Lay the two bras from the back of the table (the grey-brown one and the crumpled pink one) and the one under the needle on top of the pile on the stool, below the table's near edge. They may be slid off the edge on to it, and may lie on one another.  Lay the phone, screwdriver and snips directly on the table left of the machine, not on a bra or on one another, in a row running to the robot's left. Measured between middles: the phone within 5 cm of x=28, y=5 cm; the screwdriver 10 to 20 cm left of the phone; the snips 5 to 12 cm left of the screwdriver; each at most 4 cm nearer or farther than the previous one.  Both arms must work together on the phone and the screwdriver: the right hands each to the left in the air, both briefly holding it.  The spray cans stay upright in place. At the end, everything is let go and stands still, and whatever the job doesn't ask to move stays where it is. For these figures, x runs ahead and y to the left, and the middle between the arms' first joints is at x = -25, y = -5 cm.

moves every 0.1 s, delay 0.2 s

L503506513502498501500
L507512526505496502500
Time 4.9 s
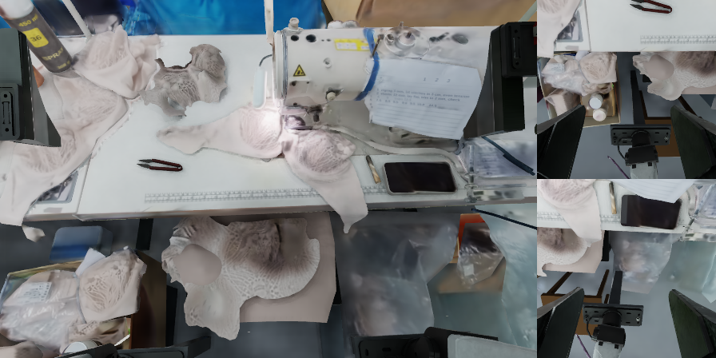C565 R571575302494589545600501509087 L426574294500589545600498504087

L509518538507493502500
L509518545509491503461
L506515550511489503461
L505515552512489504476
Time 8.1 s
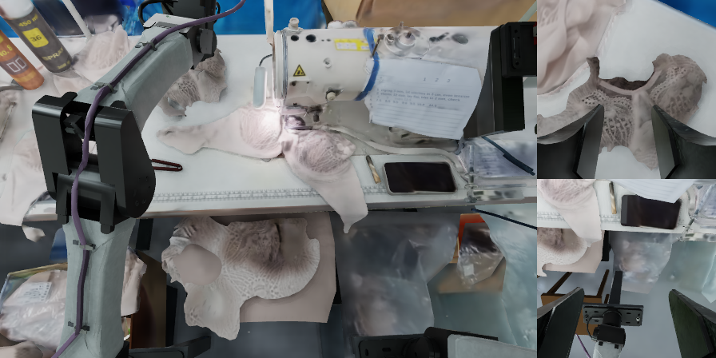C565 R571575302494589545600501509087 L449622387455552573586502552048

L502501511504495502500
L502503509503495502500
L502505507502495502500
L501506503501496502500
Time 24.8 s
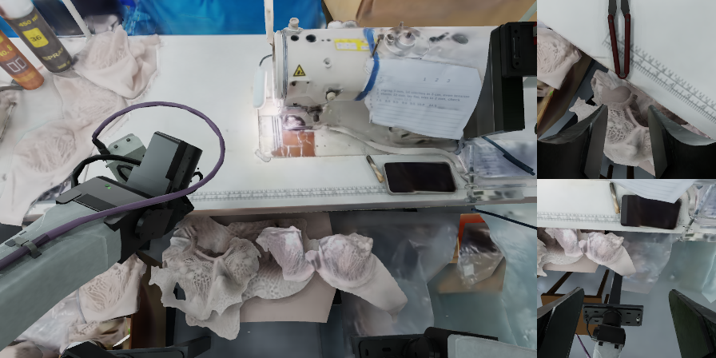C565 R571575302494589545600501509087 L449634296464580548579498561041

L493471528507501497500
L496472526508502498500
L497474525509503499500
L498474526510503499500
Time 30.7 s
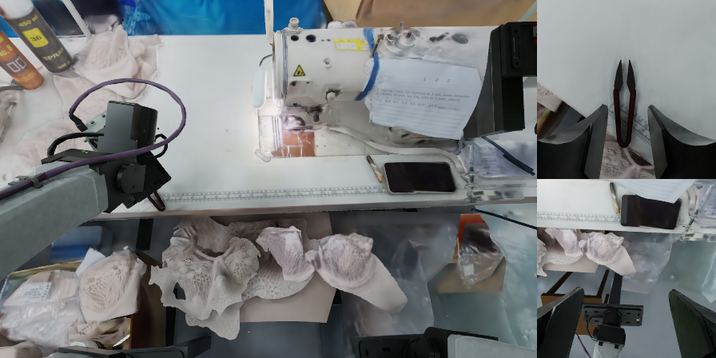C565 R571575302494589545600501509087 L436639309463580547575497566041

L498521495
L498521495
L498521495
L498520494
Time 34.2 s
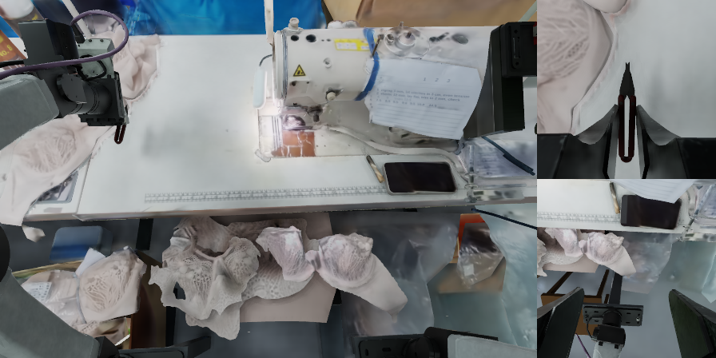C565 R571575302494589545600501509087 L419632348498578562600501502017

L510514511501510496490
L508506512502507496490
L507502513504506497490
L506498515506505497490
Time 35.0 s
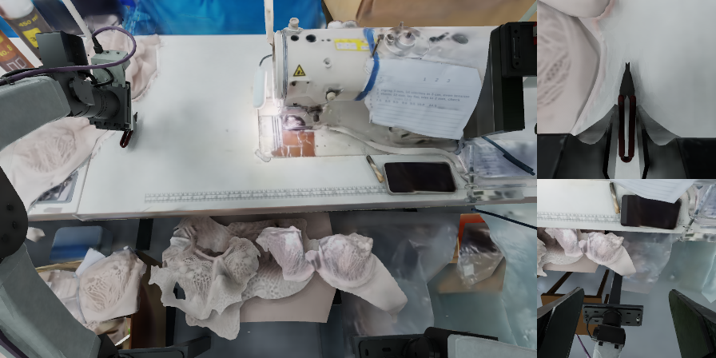C565 R571575302494589545600501509087 L419642350505581558600500491017

L506504511505504496490
L507503510505504496490
L507502508504504496490
L508501507503504496490
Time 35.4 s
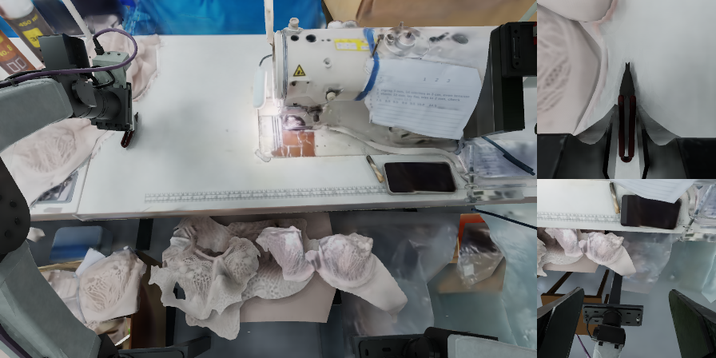C565 R571575302494589545600501509087 L418643351505581559600500491017

L508502505503504496490
L508502505503504496490
L508502505503504496520
L507502504502504497520
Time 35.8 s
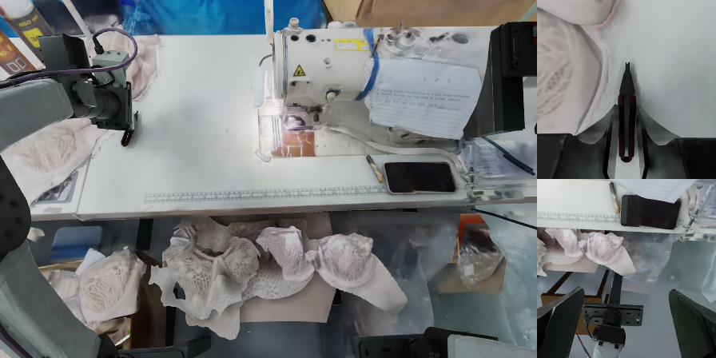C565 R571575302494589545600501509087 L418643352505580560600500491017

L505503502501503498517
L503502500
L502501500
hold
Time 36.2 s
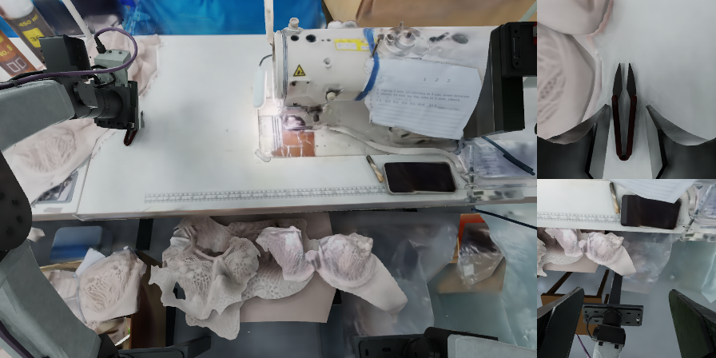C565 R571575302494589545600501509087 L420643353509578561599498488036

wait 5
L500490499
L500481499
L498471503501499500500
L496461508
L489451524507496500508
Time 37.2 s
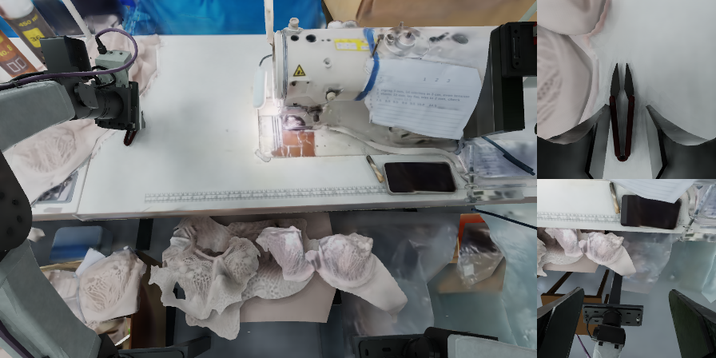C565 R571575302494589545600501509087 L420644353510579561599497487036

L483447536511494499508
L480457538510493499505
L481470537507492497500
L487485526503493496500
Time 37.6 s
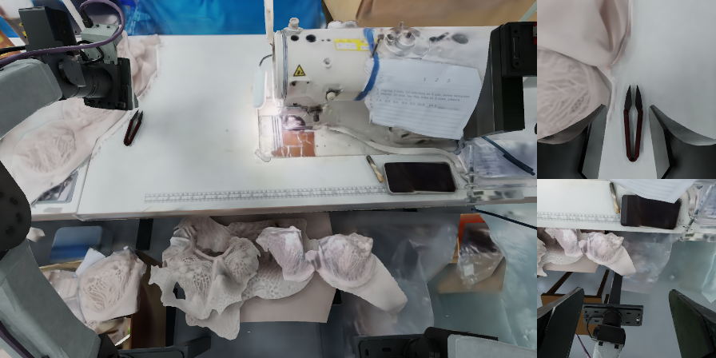C565 R571575302494589545600501509087 L417631362508572568599500488043

L489491525501493496500
L489490525501493497500
L488487527502493497500
L490489516501494498500
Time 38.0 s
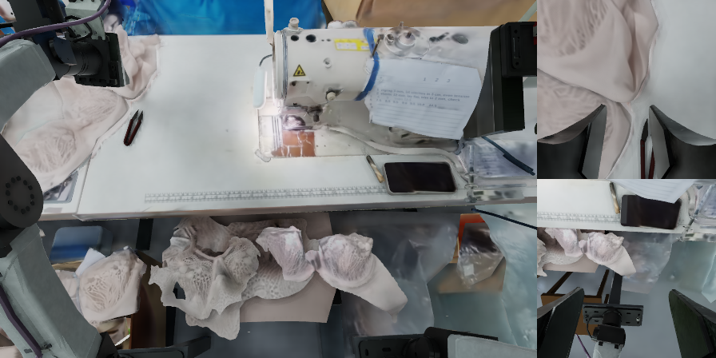C565 R571575302494589545600501509087 L412626373506568574600500492043

L490491511500493498500
L490492509500494498500
L490492512500493498500
L490493510500494499500
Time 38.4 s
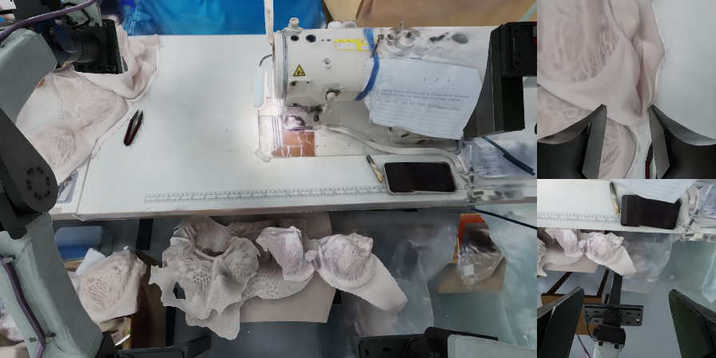C565 R571575302494589545600501509087 L410625380505565576600499494043

L491493507499494499500
L491493505499494499500
L491493505499494499500
L491493505499494499500
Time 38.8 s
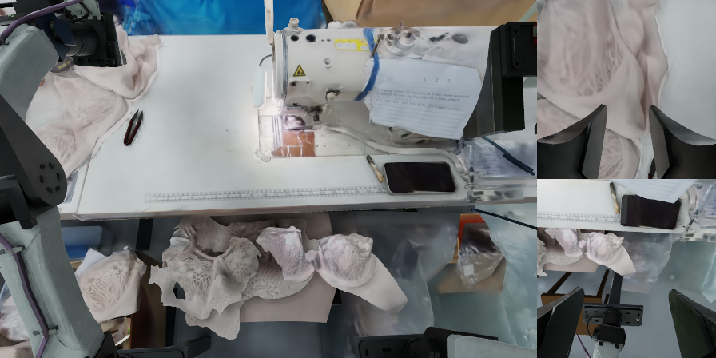C565 R571575302494589545600501509087 L409624384505564577600499495043

L491494505499494499500
L492495501499494499500
L493496498498494499500
L494496497498494499500
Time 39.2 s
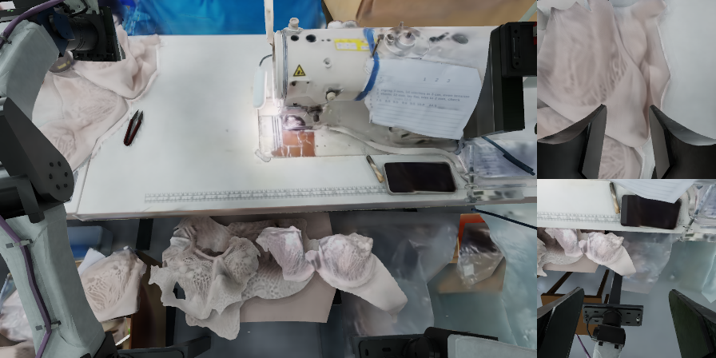C565 R571575302494589545600501509087 L408623387504563578600498496043

L494496497499494499500
L493495498499495499500
L493495498499495500500
L494495498499496500500
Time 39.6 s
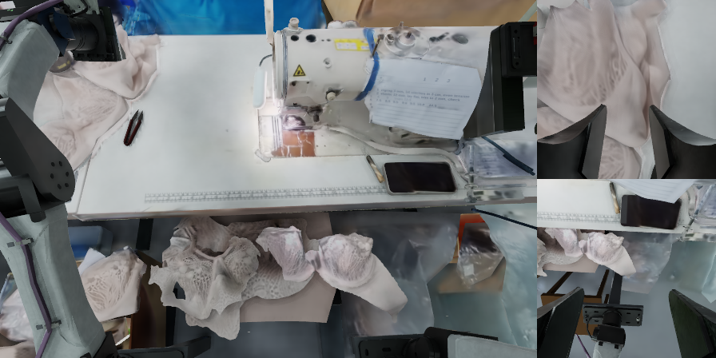C565 R571575302494589545600501509087 L408623387504563577600498497043

L496496499500497500500
L498499499
hold
hold
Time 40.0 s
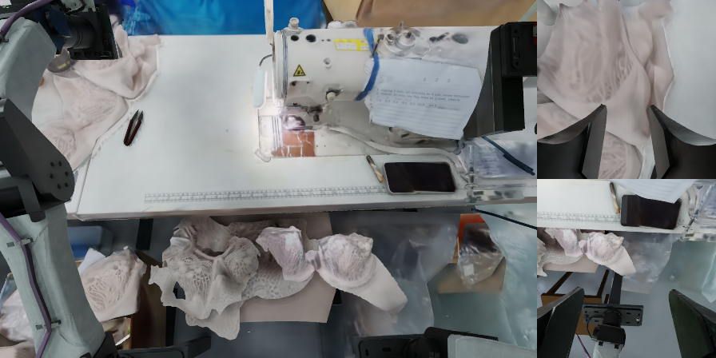C565 R571575302494589545600501509087 L407622387501563577600497500043

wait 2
L498512500
L495523500
L495523500
L495521503
L495515507504501501500
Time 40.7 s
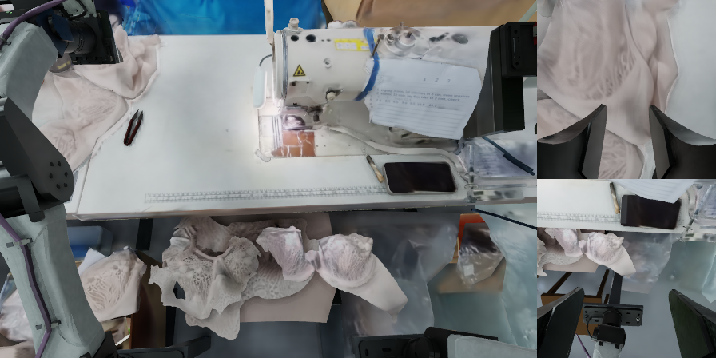C565 R571575302494589545600501509087 L406627385501566575600497502043

L496517508505502502500
L498515507504502501500
L499516506503502501500
L500513507503502501500
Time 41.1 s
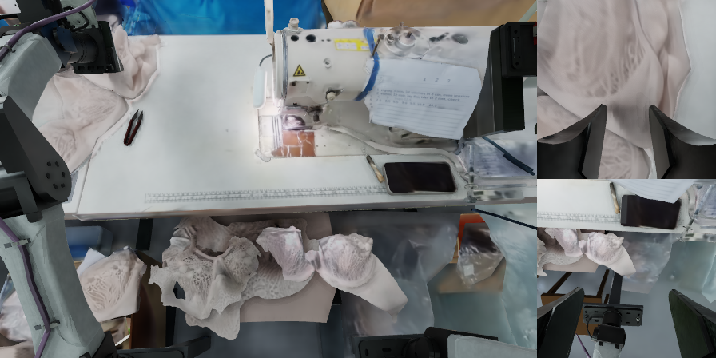C565 R571575302494589545600501509087 L404631385500566575600497503043

L501515506503502501500
L501515505502502501500
L501517504502502501500
L501516504502502501500
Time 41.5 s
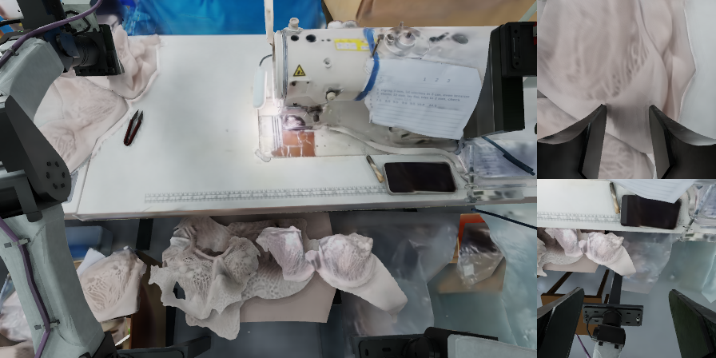C565 R571575302494589545600501509087 L404633385500565576600497503043

L501517504502502501500
L501516505502502501500
L501513505502502501500
L501511504502502501500
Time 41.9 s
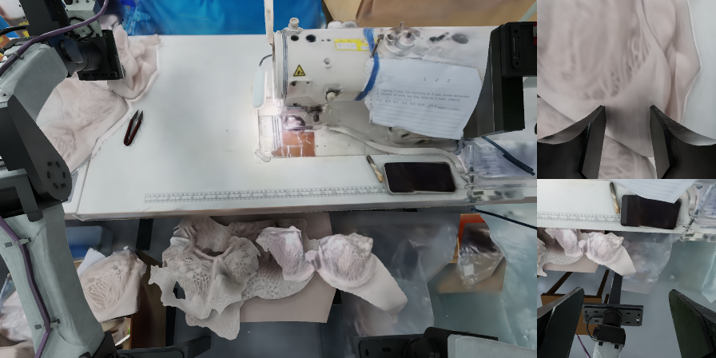C565 R571575302494589545600501509087 L404636385500565576600497503043

L502509503502502501500
L501509503502502501500
L502508503502502501500
L501505504502502501500
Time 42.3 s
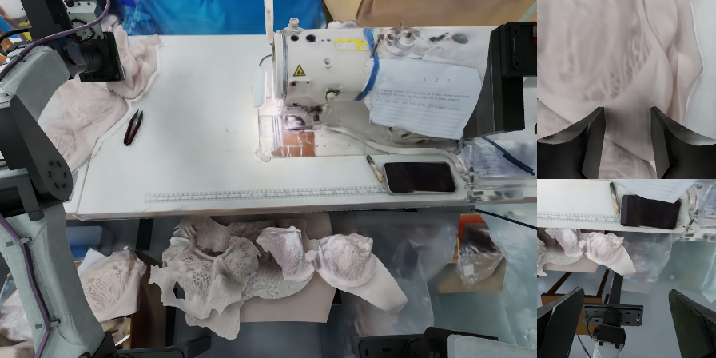C565 R571575302494589545600501509087 L404637386500565576600497503043

L502503503
L502502502
L502502501
L502501500
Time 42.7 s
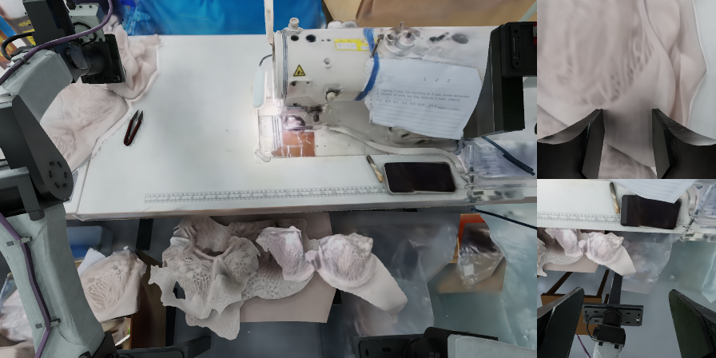C565 R571575302494589545600501509087 L403639386500564577600497503043

L502501500
L503501499
L503501499
L502501499
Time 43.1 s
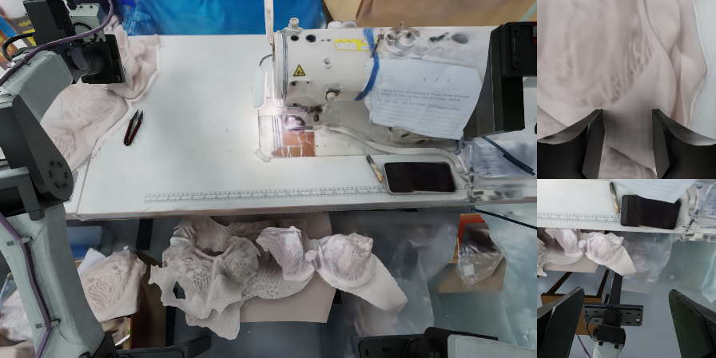C565 R571575302494589545600501509087 L403639387500563577600498502043

L502501499
L502501499
hold
L501501499499500500460
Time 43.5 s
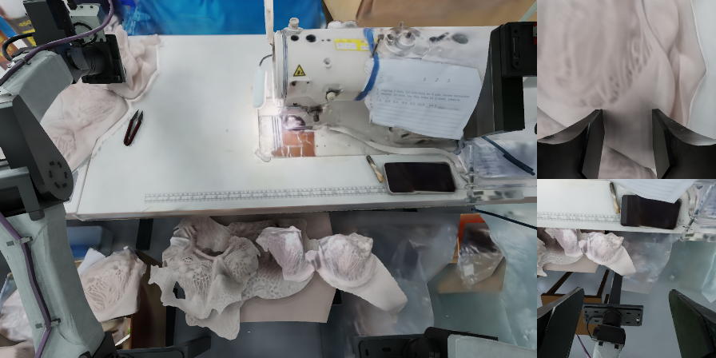C565 R571575302494589545600501509087 L403639387500563577600498501043

L500501499500500500460
L499502498499500500475
L499503497498499500492
L500502497498499500493
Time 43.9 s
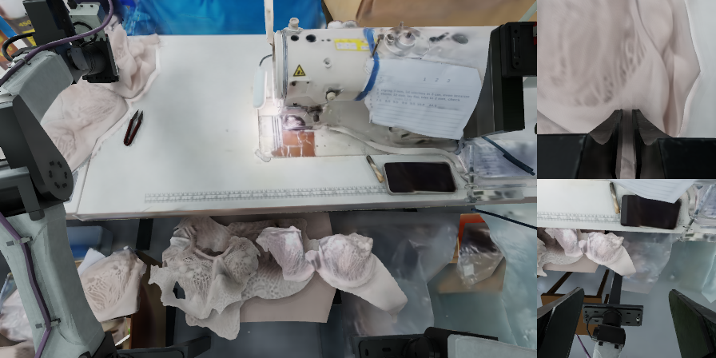C565 R571575302494589545600501509087 L404638387501562578600498500009

L500502497498499500494
L499503497
L499503497
L499502497
L499502497
L499503497
L500502498
L500502498
L500502498
L500502498
L500502498
hold
L502493499
L504485499
L505477499
L506469499502500500494
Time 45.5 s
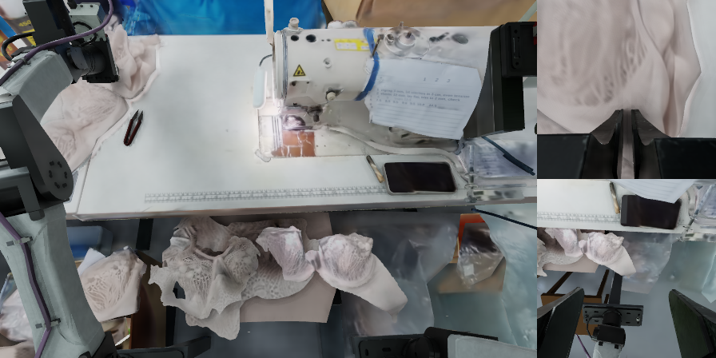C565 R571575302494589545600501509087 L404638387501563578600498501007

L509459499504501500494
L512448499506502500493
L517436496507503500493
L520426495509503501493
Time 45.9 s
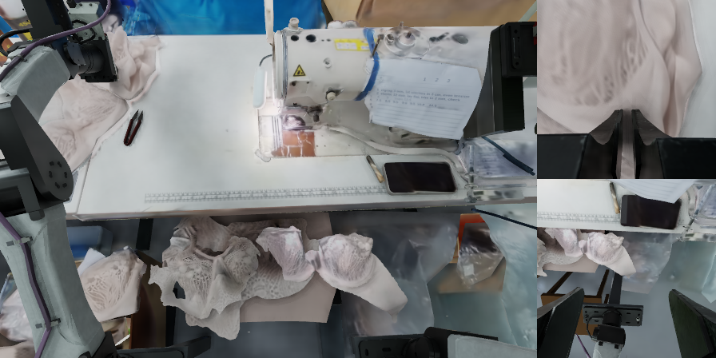C565 R571575302494589545600501509087 L404638385501566575600497501008

L516430500511503501493
L517424498514504502492
L518421495516504502492
L514430497515504502492
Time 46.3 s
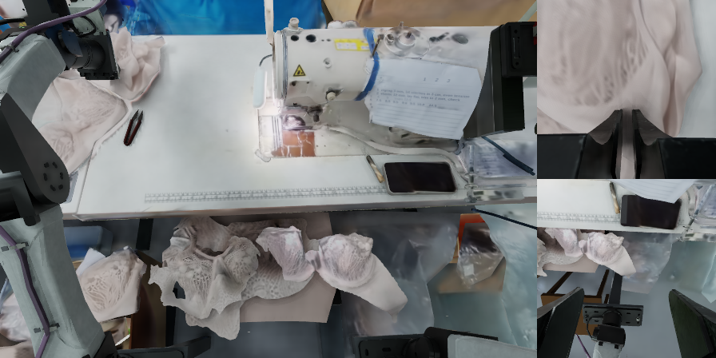C565 R571575302494589545600501509087 L408633381504570571600496499009

L518423499517505502492
L521420498518506502492
L518430499517506501492
L514436505517505501492
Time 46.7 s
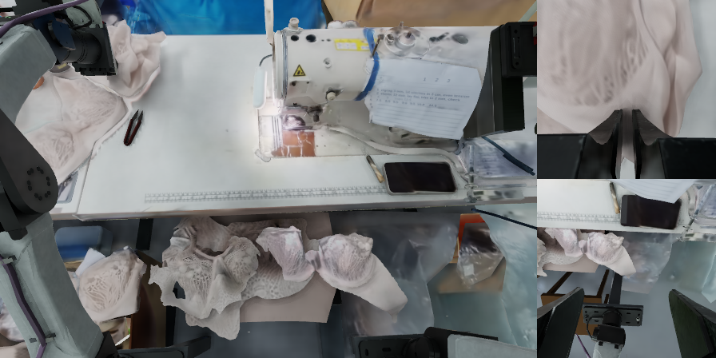C565 R571575302494589545600501509087 L412625376504570572600496498009

L509444510517504501492
L507452510515504501492
L507453511515504501492
L507451512516504501492
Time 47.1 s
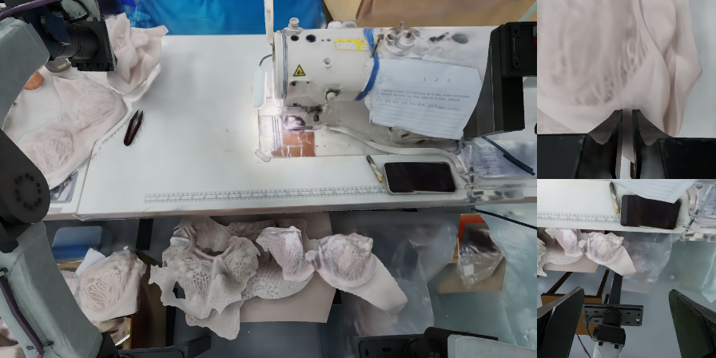C565 R571575302494589545600501509087 L414620374505569573600496497009

L506452511515504501492
L505456512515503501492
L503466513513502502492
L500481511509501502492
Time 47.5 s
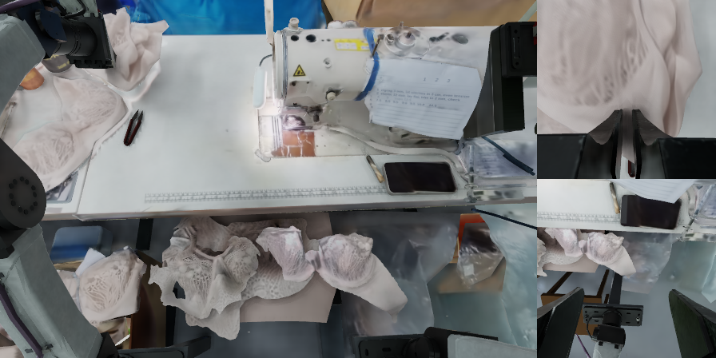C565 R571575302494589545600501509087 L416616373507567574600495495009

L499495508504501501492
L498504504
L498506502
L497506502
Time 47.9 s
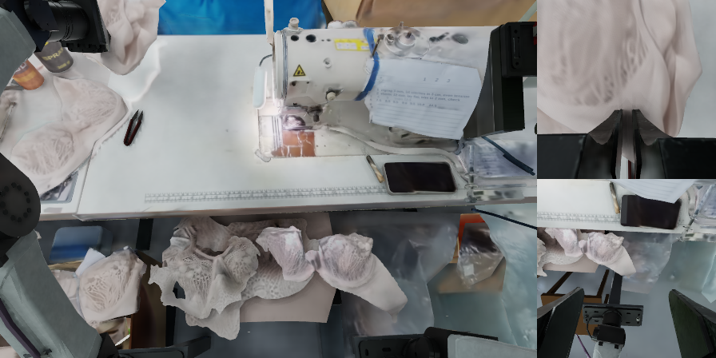C565 R571575302494589545600501509087 L417606376508558581600497492009

L497507501
L498507501
L498507501
L498506501
L498506501
L499506501
L500506501
L500505501
L499503501
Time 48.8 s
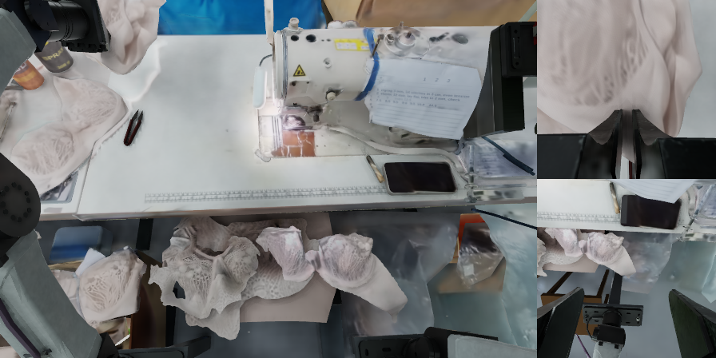C565 R571575302494589545600501509087 L417606376508558581600498492009

hold
L500498500
L500496500
L500497500
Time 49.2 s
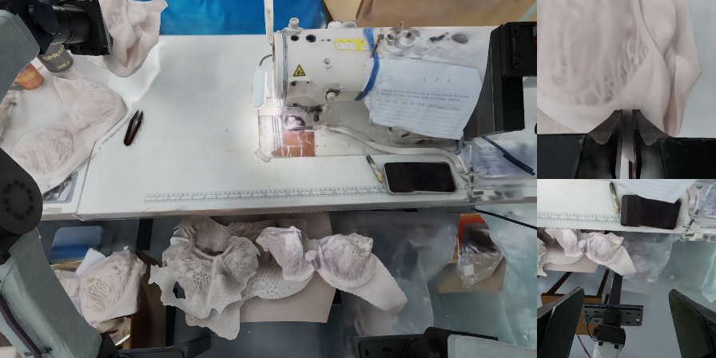C565 R571575302494589545600501509087 L417608377508559581600497492009

L504495486501501500492
L509495472500502500492
L512494461500503500492
L514481456502504501492
L514466458507505501492
